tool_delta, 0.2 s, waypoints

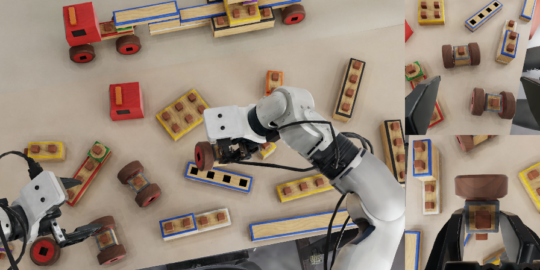R 34 811 240, -51 84 -17, -20 8 98, 31. L -186 776 140, 68 65 34, 50 -7 -86, 76. Camera 929, 0 95 32, 100 0 0

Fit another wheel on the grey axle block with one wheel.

R500500500500500500469 L468500476506487495501
